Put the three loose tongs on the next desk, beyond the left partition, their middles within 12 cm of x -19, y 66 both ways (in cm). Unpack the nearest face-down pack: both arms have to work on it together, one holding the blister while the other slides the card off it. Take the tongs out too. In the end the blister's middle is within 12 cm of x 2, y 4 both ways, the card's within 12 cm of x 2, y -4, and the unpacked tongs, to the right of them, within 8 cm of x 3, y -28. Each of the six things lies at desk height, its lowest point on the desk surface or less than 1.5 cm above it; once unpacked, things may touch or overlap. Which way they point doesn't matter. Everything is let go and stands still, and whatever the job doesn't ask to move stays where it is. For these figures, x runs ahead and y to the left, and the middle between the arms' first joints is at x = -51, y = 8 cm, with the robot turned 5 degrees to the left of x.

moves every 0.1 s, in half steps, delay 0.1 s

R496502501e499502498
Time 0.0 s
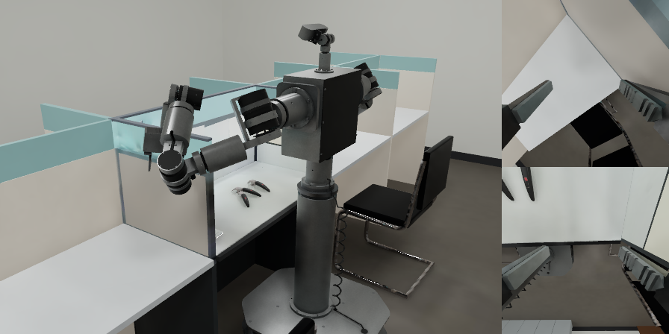C520 R571666799499600501560500580078e625622815 L419639615477595521596517524077e440611553

R486506501501504504500e496508495
R468514501499506508500e493516490
R454522501500508510500e487524485
R442526502501510514500e481532477
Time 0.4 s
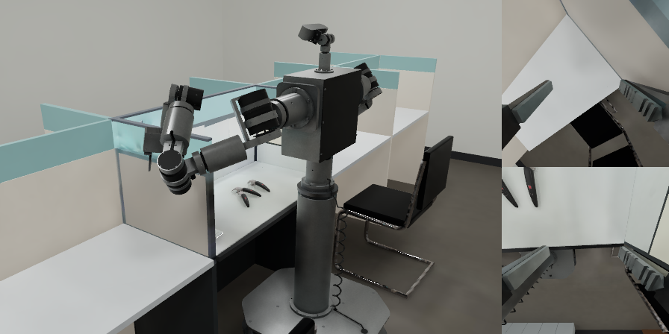C520 R566668800496600501563502578078e623625813 L419639615477595521596517524077e440611553

R431532503501510514500e479538471
R426540504502512516500e472542466
R422544502503514518500e475546459
R422548502505514516500e473548453
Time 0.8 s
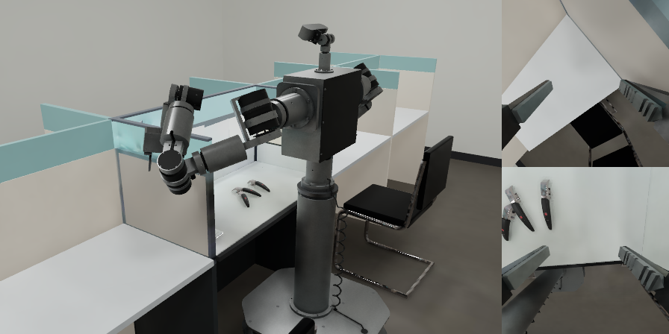C520 R550676800484599504569508572078e617633806 L419639615477595521596517524077e440611553

R427552501506514515500e474550444
R432558498507514512500e476550436
R438560496508514511500e477550430
R445560493511512512500e483548426
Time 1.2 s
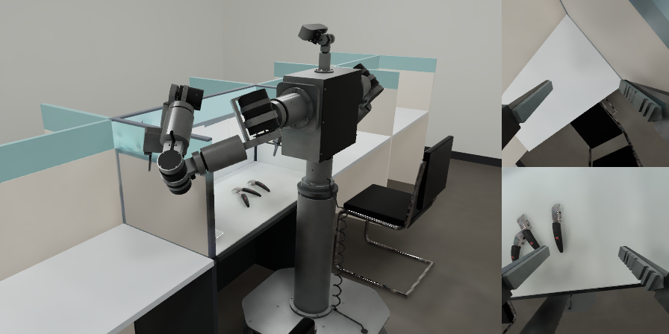C520 R534687800475596511575512565078e610643794 L419639615477595521596517524077e440611553

R453560487511508509500e485544422
R461560481512506506500e487538418
R468556476514504505500e490534418
R476552473515502504500e494528420
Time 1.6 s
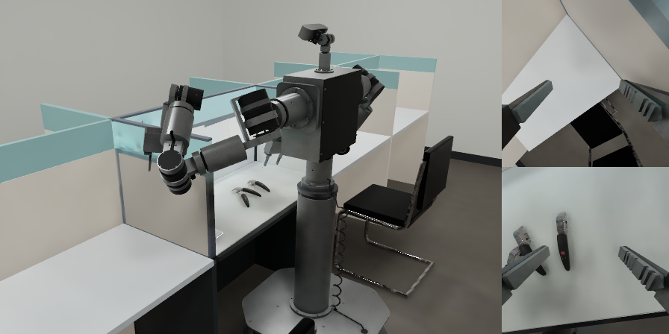C520 R523700797469593522578511562078e606652777 L419639615477595521596517524077e440611553

R482548469514500502500e497522421
R486542463513498501500e497516425
R490536463514496499500e499512431
R491530464512496499500e500508438
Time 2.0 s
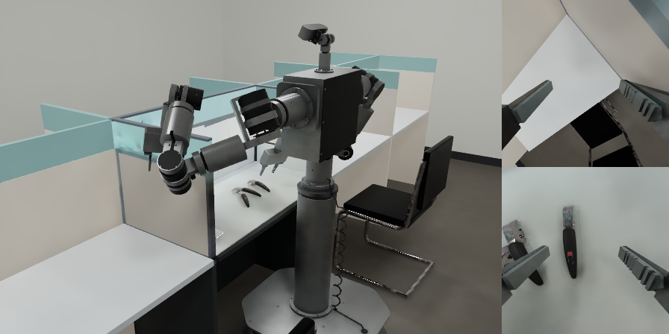C520 R518709789467589531577505564078e605656760 L419639615477595521596517524077e440611553

R494524468509496499500e500504448
R497518472507496500500e502502459
R500512480506496501500e506502471
R502508489e504502482
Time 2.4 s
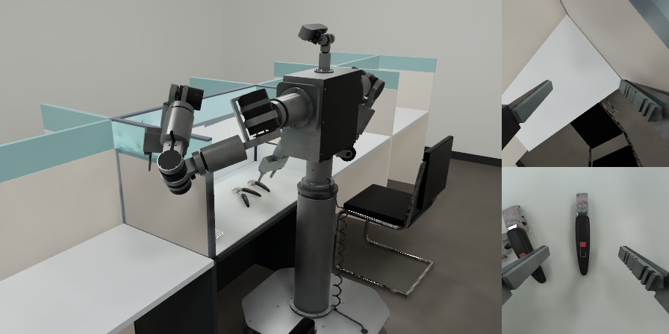C520 R516713782466587536574501567078e604657750 L419639615477595521596517524077e440611553

R504506499e501500494
R505504504
R505502504
R506504505
R506504505
R504502502
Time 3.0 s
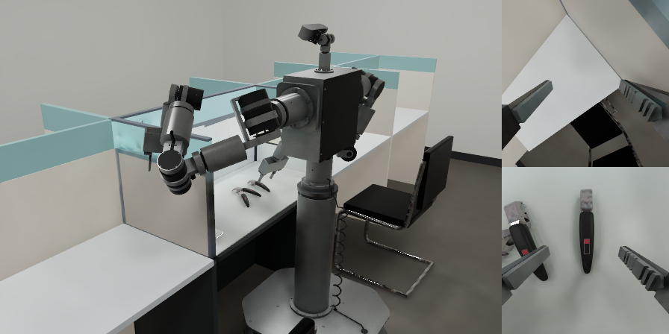C520 R515714781466587536574501567078e604657748 L419639615477595521596517524077e440611553

hold
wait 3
R496504505502500499492
R491510511502498499492
R489510513500498500483e494496536
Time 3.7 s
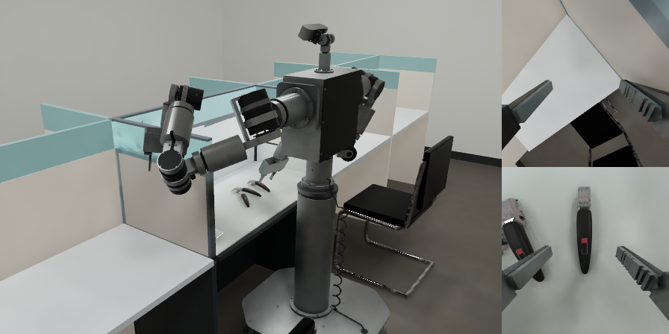C520 R515715782467587537574500568072e604657749 L419639615477595521596517524077e440611553

R489510513500498500484e496496542
R491510514500498500484
R489510513500500500487
R491516511
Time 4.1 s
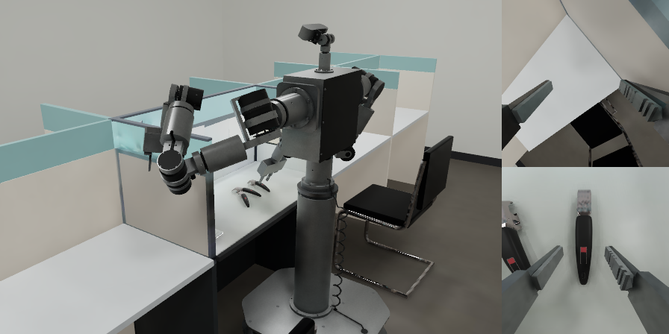C520 R513717784466587536573499569046e603656755 L419639615477595521596517524077e440611553

R490522510e493494528
R495514506e497494530
R496512508
R491520509
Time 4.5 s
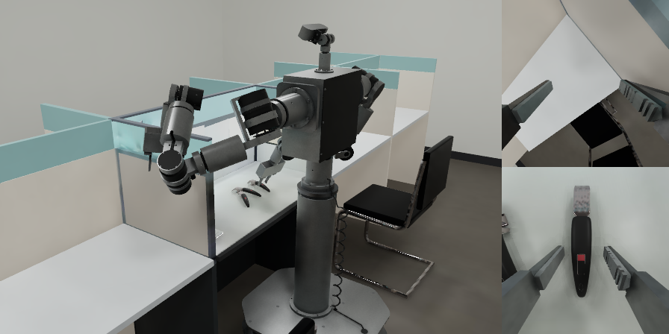C520 R512721787467587537573499569044e601655758 L419639615477595521596517524077e440611553

R494512505
R495510504
R494514505e495494521
R495512506e495494524
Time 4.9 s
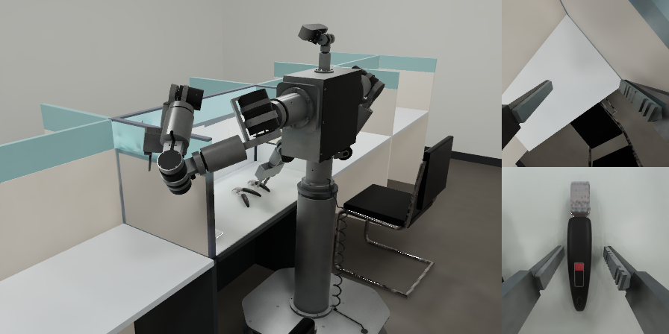C520 R511724788466587537573499568044e600655759 L419639615477595521596517524077e440611553

R498508507
R498504501498500501492
R498500501498500501492
R500500500500500500483
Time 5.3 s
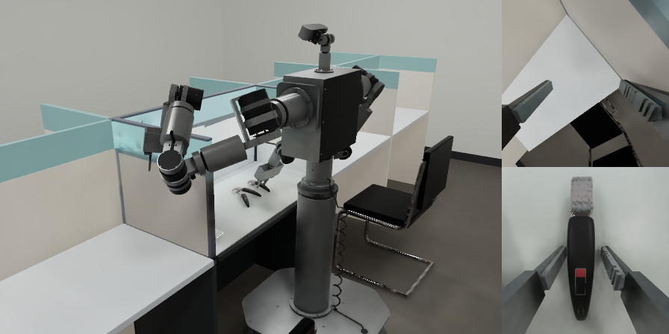C520 R510726788466587536573500569038e599654762 L419639615477595521596517524077e440611553

R500500500500500500483
R500500500500500500484
R499500498500500500484
R500500500500500500492
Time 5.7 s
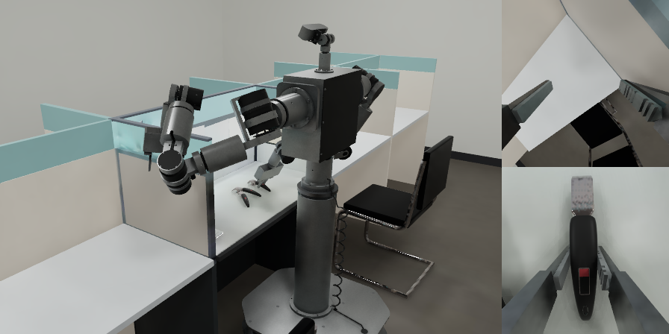C520 R510726788466587536573500569024e599654762 L419639615477595521596517524077e440611553

R500500500500500500492
R502490496500500500492
R505480496
R506476495
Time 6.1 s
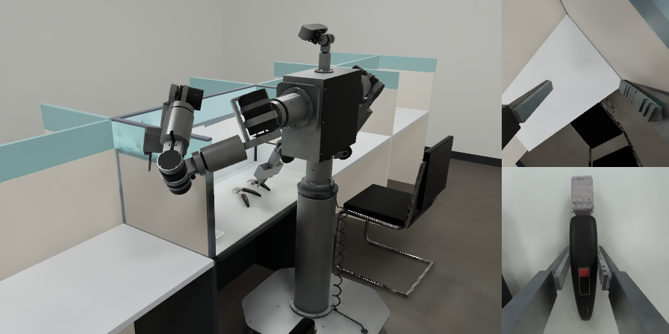C520 R510724788465587536573500569024e600654762 L419639615477595521596517524077e440611553

R507476492
R509476491e506498515
R510476493e506498518
R508476494
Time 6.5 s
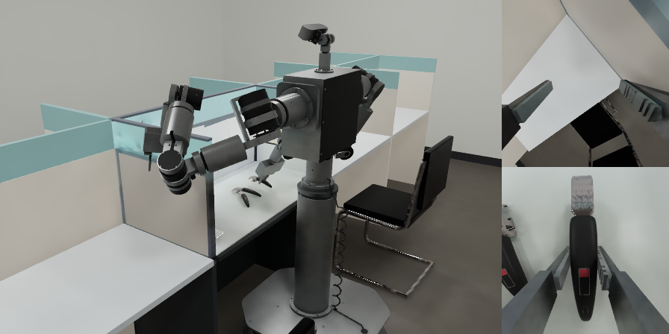C520 R511719786466587536573500569024e601654764 L419639615477595521596517524077e440611553

R505482494
R502494499
hold
hold
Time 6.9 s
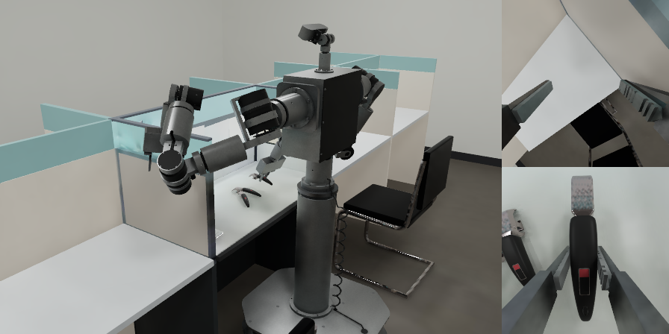C520 R512716785465587536573500569024e602654764 L419639615477595521596517524077e440611553

hold
L500504500e502502499
L503518500499504498500e505506494
L507536500498506497500e512514486
L512552496498508494500e519520479
L518566494497512492500e526522471
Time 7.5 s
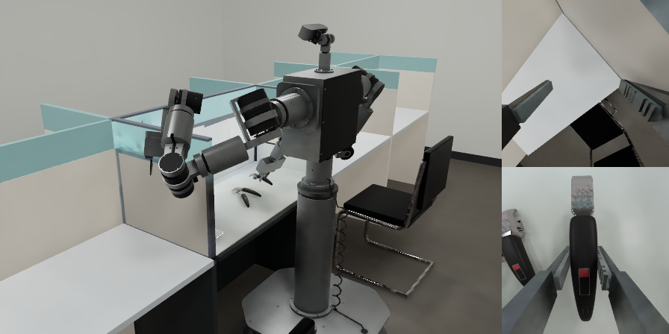C520 R512716785465587536573500569024e602654764 L420645616480596521597515520077e442613551

L523580491494516492500e531524468
L528592484494518492500e536524461
L536600479494520492500e543522454
L545604470494522492500e546516451
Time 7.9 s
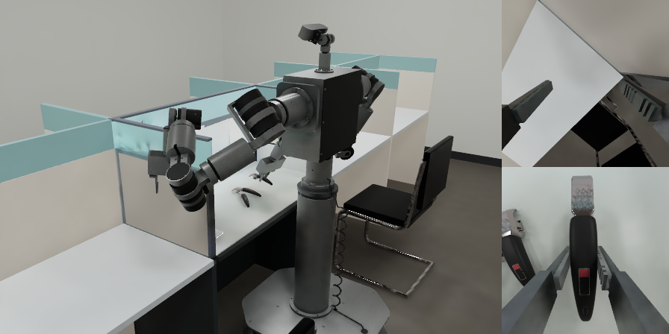C520 R512716785465587536573500569024e602654764 L425663614488597520599510507077e449618544

L553606461494524492500e551510448
L563608454493528490500e551504448
L573606447493530490500e551496448
L581598441494532492500e551486448
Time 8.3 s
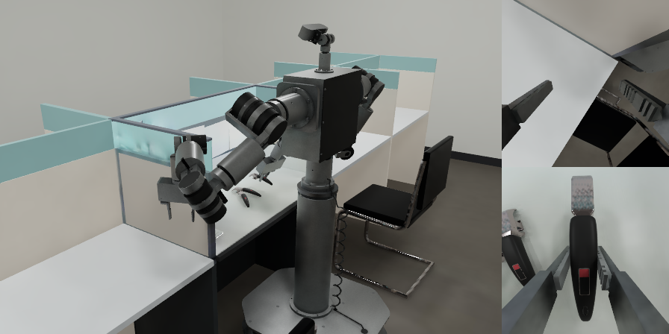C520 R512716785465587536573500569024e602654764 L438686606498598517599504485078e460620533

L590590437496534491500e548478450
L598580434497534490500e546472454
L601568431497536490500e539468459
L607558432499536488500e534464465
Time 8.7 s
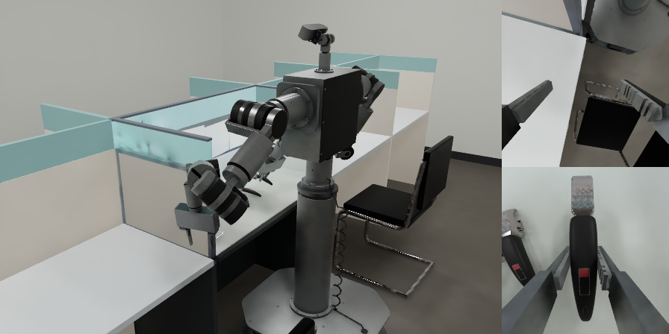C520 R512716785465587536573500569024e602654764 L457705592509599514591497459078e470615523

L606544435502534489500e529462469
L603532437502532489500e523462474
L598522444503528488500e517464480
L588514451505526489500e513466483
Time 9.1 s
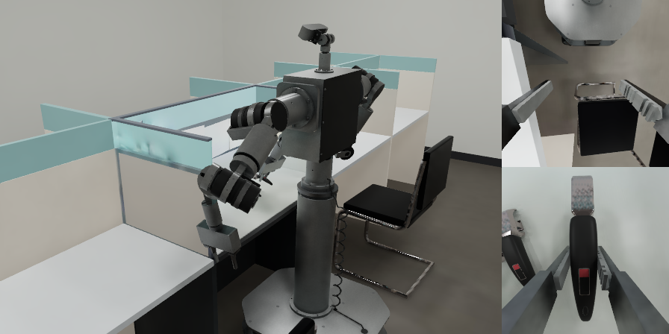C520 R512716785465587536573500569024e602654764 L480713579520597512577492437078e476607516

L578508458505522489500e509472489
L562502467503518490500e506478491
L545500477502512493500e504484495
L527500486502506496500e502490496
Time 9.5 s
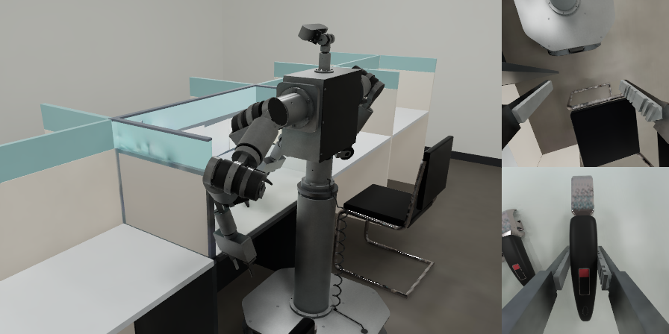C520 R512716785465587536573500569024e602654764 L494715571529595511566489426078e478602514

L511498495e502496499
L502498499
hold
hold
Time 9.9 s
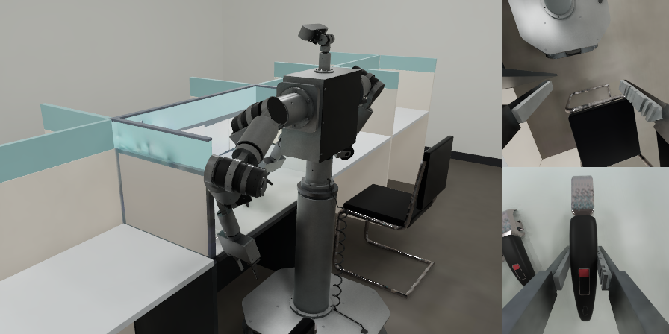C520 R512716785465587536573500569024e602654764 L497715570531595511564488424078e478602514

hold
L500504507e503510500
L502514530503492500500e511532505
L503526562506484501500e517558513
L505534595510482500500e520584525
L505536632514480499500e519606543
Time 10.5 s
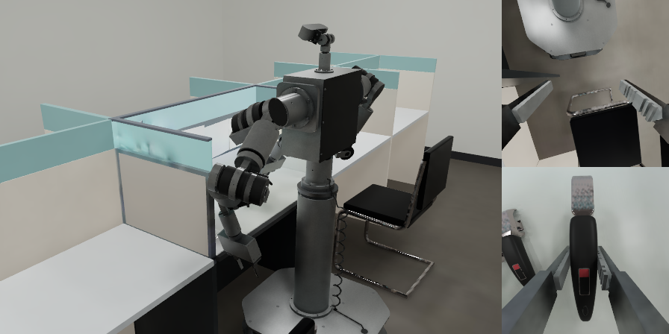C520 R512716785465587536573500569024e602654764 L497718579529594516570491429078e480610516

L504532665514480499500e511620566
L501518695517482500500e501626593
L498500714521486502500e490618616
L499478726522492504500e481602637
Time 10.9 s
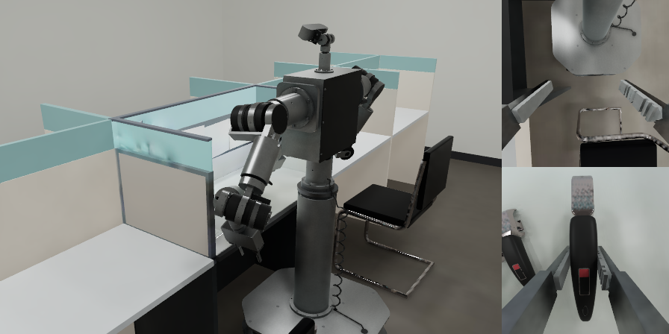C520 R512716785465587536573500569024e602654764 L499724616526591531580497440078e482634533

L500456730525496507500e471584654
L500438718523498511500e467558658
L504424695521500512500e467534655
L506418669519502513500e472514642
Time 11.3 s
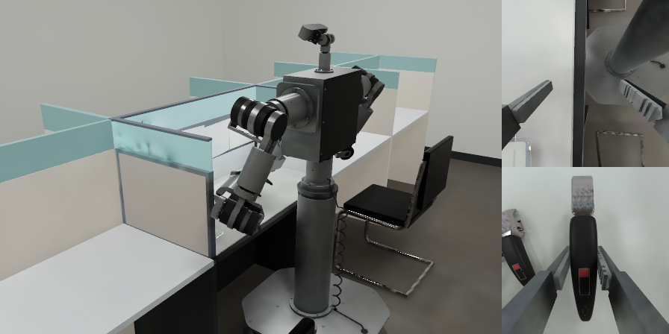C520 R512716785465587536573500569024e602654764 L499714663520586546582511444078e476651564

L508426633517504513500e479500617
L509440595513504511500e485494588
L504464554506500505500e490494551
L501486519e497498520
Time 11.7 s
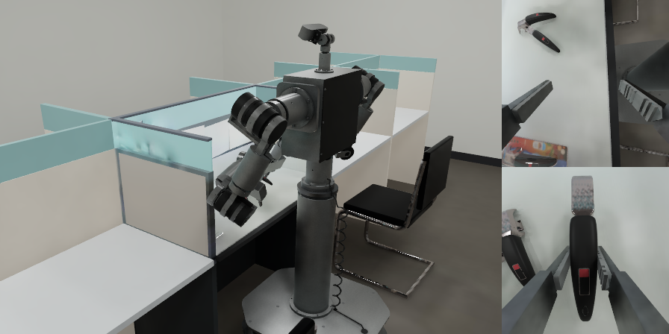C520 R512716785465587536573500569024e602654764 L501700688514582555580523445078e472652586

hold
hold
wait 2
R490494493501494502490e497498502
R463480470504480505490e489494508
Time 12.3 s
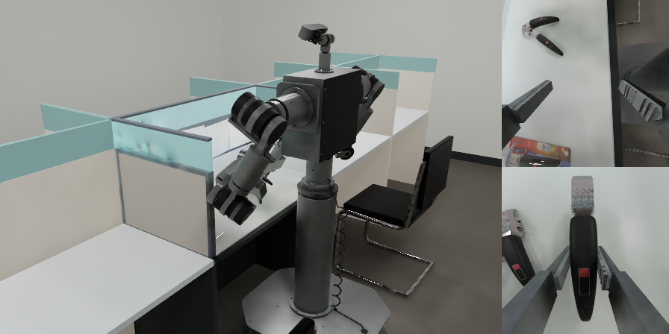C520 R512716785465587536572500569024e601654765 L500699690513582555580524445078e472651588

R432464438506460508490e478488514
R412452406507442510490e469482518
R407446375511430512490e462476523
R420450350514420512490e459472525
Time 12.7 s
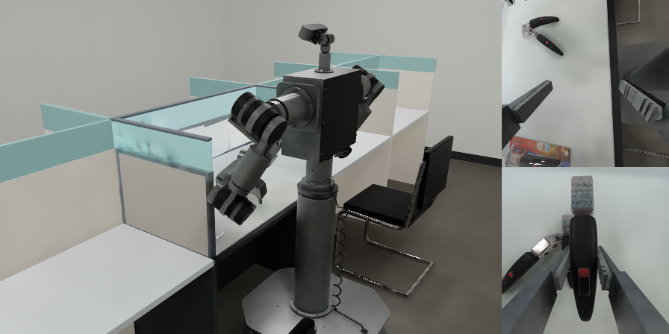C520 R497707769449582525543499590024e596651768 L500699690513582555580524445078e472651588

R446460334517414510490e457468526
R476476327518412507490e456464525
R508496334518412504490e458464523
R536514352518418501490e461464521
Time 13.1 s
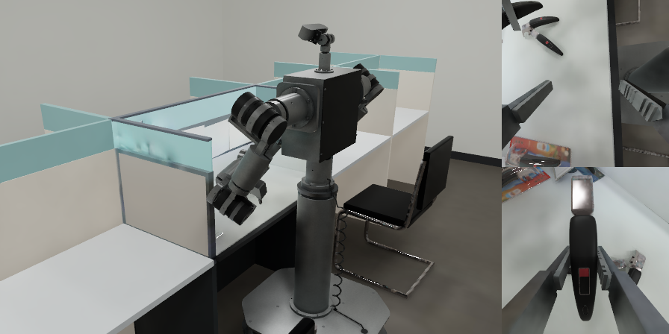C520 R488701732437577496478487597024e587644773 L500699690513582555580524445078e472651588

R558530379518426497490e466466518
R569538408516436495490e471470514
R567538436512450496490e478476514
R553532461509464496490e484482509
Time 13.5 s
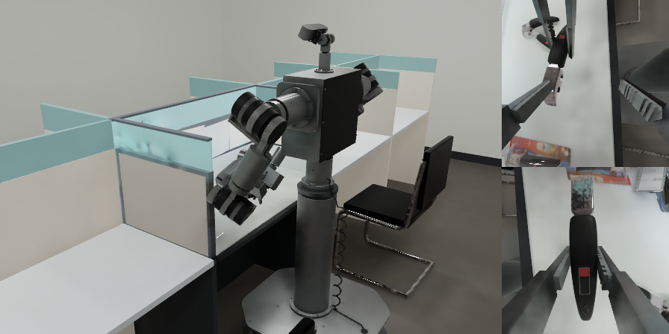C520 R500707707447580474431477569024e580637776 L500699690513582555580524445078e472651588

R533520481505478496490e491490504
R511506492502492499490e497496502
hold
hold
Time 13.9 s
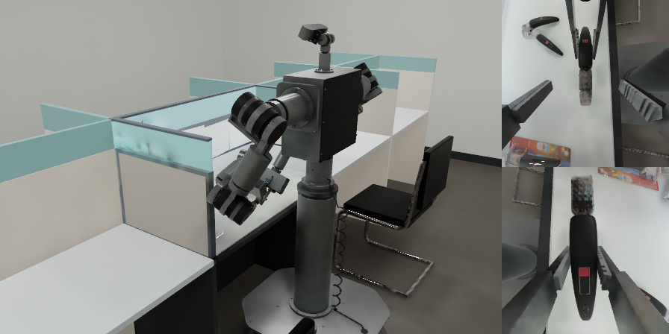C520 R506711703452582469422476558024e578635778 L500699690513582555580524445078e472651588

hold
hold
R499492496 L500500500500500500492
R499484491 L500500500500500500492
R499486491 L500500500500500500483
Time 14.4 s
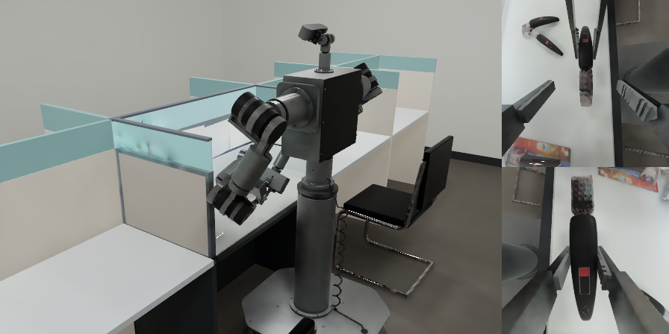C520 R506710703452582469422476557024e578634778 L500699690513582555580524445071e472651588

R497488492e469466505 L500500500500500500483
R499486491e465458506 L500500500500500500487
R495486494 L500500500500500500490
R498492494
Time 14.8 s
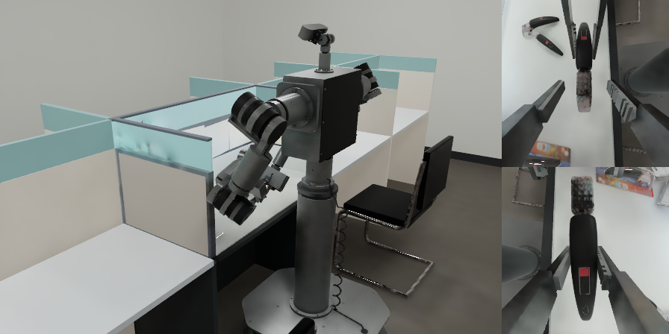C520 R505707701452582470422476558024e573629778 L500699690513582555580524445048e472651588

R499492496
R499490496
R498492494e487486499
R498492494e487486499
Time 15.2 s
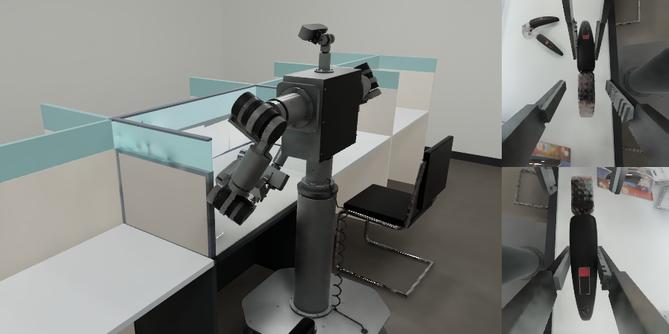C520 R505705700452582470422476558024e572628777 L500699690513582555580524445046e472651588

R499492496
R500496497
R499496498
R499494496
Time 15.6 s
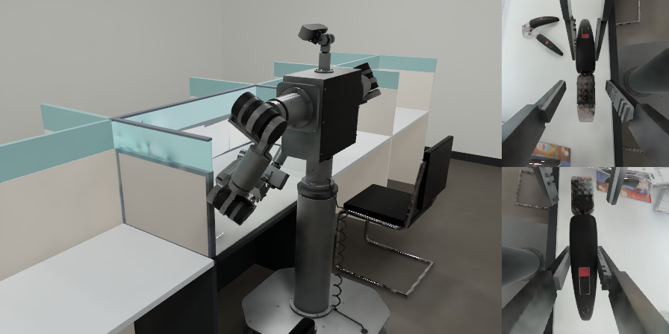C520 R505704699452582469422476557024e570626777 L500699690513582555580524445046e472651588

R499494496
R499494496 Le510506497
R500496497 Le512506499
R499496498
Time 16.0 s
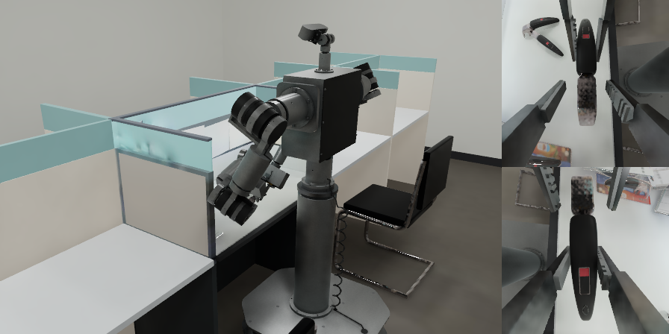C520 R505703698452582469422476557024e570626777 L501699690514582555580524445046e472652588

R499496498
R500496497
R500496497
R499496498
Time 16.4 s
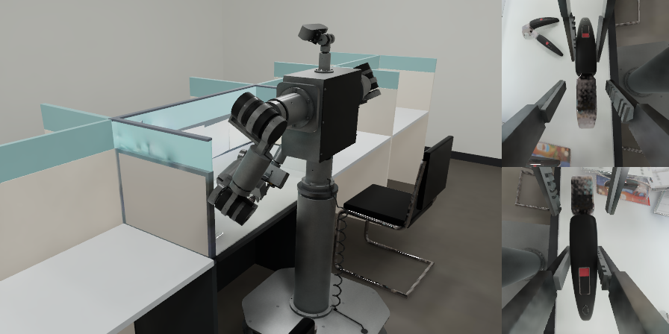C520 R505702698452582469422476557024e569625777 L501699690514582555580524445046e473652588

R499496498 L500500500500500500492
R500496497 L500500500500500500492
R500494500 L500500500500500500483
R500494500 L500500500500500500483
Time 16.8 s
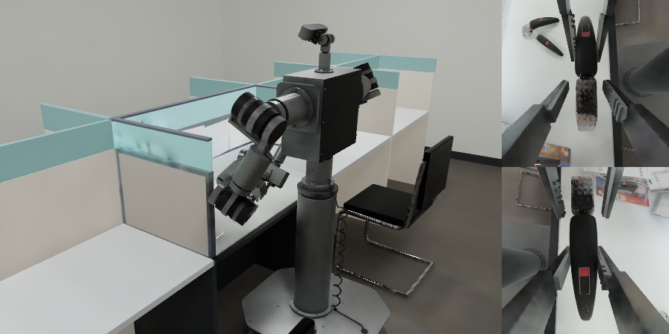C520 R505701697452582469422476557024e569625776 L501699690514582555580524445033e473652588

R502496499 L500500500500500500483
L500500500500500500484
L500500500500500500487
L500502500500500500492
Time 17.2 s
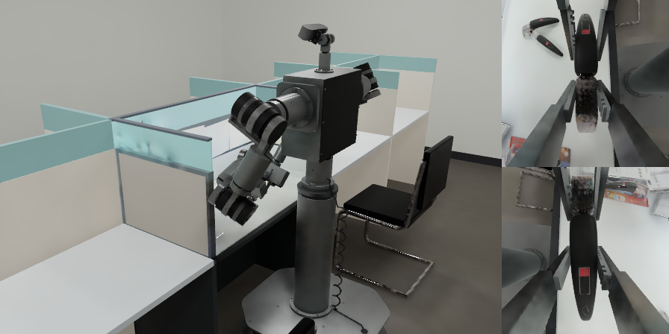C520 R505700697452582469422476557024e569625777 L501699690514582556580524445020e473652588

L500500500500500500492
L500500500500500500492
R500500500500500500520
R498500501500500500520
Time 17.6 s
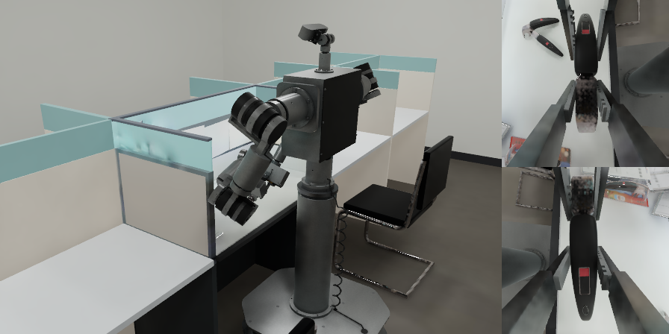C520 R505700697452583469422476557031e569625777 L501699690514582556580524445020e473652588

R500500500500500500506
hold
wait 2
R505490504
R511480509
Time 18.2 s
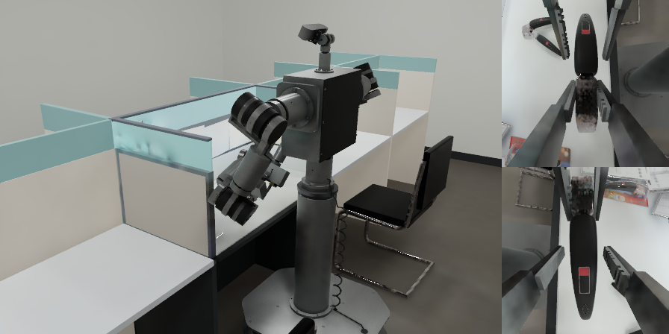C520 R506700697452582469422476557044e569624777 L501699690514582555580524445020e473652588

R509484509
R509484509
R511480509
R510482507e511506512
